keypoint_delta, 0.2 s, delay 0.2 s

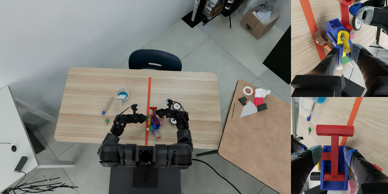R 70 1238 348, -79 55 29, 61 75 26, 35. L -4 1221 300, 78 60 18, 63 -74 -23, 11. Camera 1324, -1 94 35, 100 1 0

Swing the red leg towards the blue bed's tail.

R488508506498496497503503498 L500500500493508503507492497
